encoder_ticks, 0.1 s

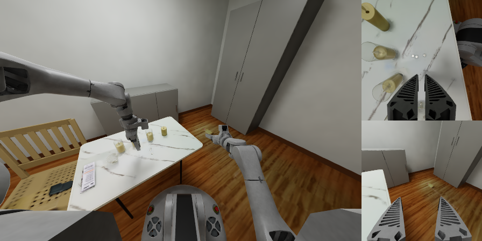R joints -76 -1 0 -123 0 -58 0, 487 -243 72, 86 -2 -51, -1 -100 2, 119. L joints -44 53 134 -103 -49 51 -43, 351 302 80, 2 -1 -100, -94 -34 -1, 20. Base. Camera -117 24 601, 84 0 -55, 0 -100 0
1181,2037,2053,644,2043,1388,2048,119,1542,2657,3571,878,1486,2632,1557,20,0,0,2048

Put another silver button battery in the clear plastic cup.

1181,2037,2053,644,2043,1388,2048,119,1630,2585,3486,916,1436,2679,1614,22,0,0,2048
